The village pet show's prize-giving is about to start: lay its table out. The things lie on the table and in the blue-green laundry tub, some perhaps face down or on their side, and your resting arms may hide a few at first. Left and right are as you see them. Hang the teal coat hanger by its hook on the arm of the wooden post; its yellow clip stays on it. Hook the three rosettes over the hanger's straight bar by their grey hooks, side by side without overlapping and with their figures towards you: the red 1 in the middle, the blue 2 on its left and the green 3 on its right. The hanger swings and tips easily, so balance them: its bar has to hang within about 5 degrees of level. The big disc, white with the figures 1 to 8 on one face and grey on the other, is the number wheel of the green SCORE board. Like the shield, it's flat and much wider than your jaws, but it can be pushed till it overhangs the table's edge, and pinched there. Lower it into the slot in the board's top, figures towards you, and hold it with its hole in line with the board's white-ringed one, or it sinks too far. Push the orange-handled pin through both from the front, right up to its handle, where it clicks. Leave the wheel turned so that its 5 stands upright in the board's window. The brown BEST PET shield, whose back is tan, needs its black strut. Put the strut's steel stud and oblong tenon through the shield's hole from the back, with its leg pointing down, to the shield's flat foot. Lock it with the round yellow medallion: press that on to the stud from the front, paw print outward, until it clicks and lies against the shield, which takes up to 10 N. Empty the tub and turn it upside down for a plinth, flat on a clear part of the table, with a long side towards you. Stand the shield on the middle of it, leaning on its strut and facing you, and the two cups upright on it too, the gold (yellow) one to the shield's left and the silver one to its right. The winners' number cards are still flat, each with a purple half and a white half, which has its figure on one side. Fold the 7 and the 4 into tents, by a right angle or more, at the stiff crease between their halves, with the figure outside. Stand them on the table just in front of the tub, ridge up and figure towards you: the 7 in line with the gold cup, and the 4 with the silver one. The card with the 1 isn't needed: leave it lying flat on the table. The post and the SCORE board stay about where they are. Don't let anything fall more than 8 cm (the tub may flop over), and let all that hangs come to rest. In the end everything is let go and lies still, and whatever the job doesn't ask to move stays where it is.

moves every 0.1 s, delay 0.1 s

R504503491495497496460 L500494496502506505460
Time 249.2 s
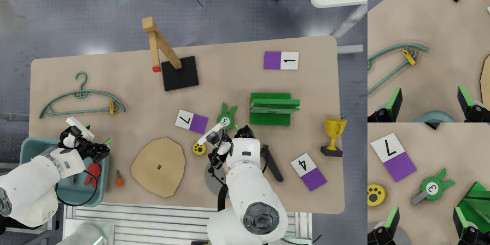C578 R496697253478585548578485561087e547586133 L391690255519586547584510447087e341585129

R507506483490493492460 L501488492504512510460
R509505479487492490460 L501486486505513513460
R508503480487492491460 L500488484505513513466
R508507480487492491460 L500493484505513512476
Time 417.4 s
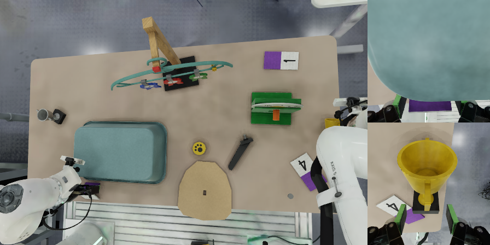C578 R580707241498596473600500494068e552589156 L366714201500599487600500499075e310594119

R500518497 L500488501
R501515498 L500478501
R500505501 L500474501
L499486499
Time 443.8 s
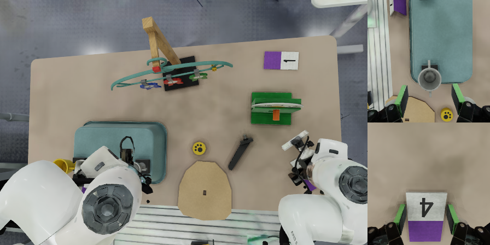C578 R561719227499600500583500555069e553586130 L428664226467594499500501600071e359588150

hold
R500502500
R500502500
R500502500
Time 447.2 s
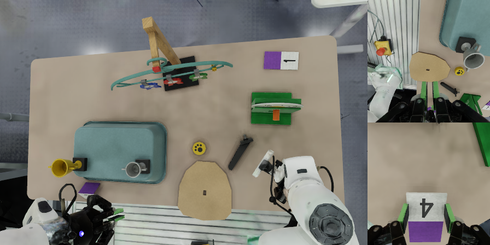C578 R542703223500599514553488584061e557591106 L428651200526596497485507599011e323590118

R471491494507482496490
R471491493506482496490
R472491493506483496490
R471490494507483496490
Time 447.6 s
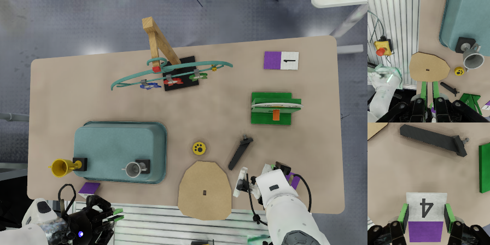C578 R530700220500597523528478593061e561595099 L428651200526596498485507599011e323590118

R471491494507483495490
R471491494507483494490
R471490494507484494490
R472490495507484494490
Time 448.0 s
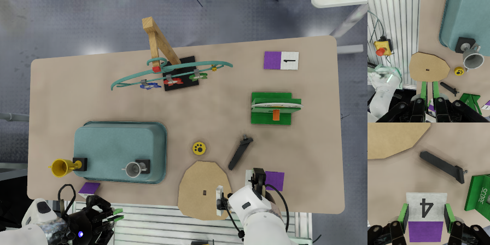C578 R518696218500595533502467595061e565598095 L428651200526596498485507599011e323590118

R472490494507483493490
R472490494507484493490
R471490494507484492490e509500504
R471490494506484492490e508499506
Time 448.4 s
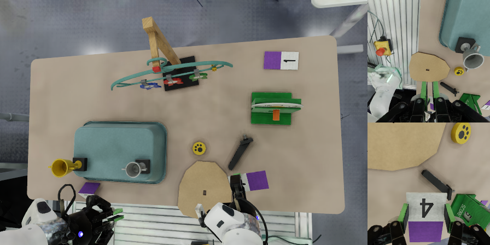C578 R506692215500591542475459588061e568600094 L428651200526596498485507599011e323590118

R470490494506485492490
R471490495506485491490
R472490496507485490490
R471490495507485491490
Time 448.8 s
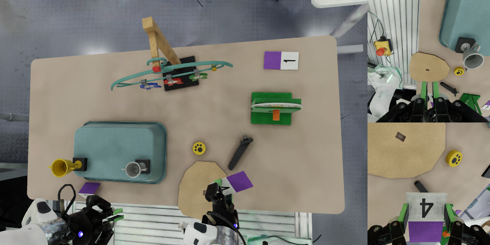C578 R494688212500587550450457575061e570599096 L428651200526596498485507599011e323590118

R470490495507485490490
R470490495506485490490
R470490496506486489490
R471490496506486489490
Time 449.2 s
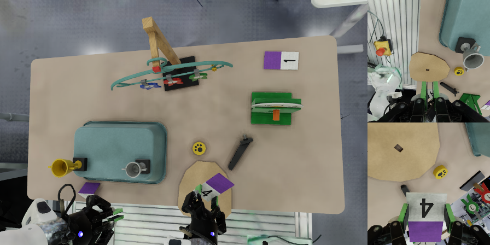C578 R481684210500581558428460556061e567597099 L428651200526596498485507599011e323590118

R471490495507486488490e491492513
R471490494507487488490
R470489494506487488490
R470489495506487488490
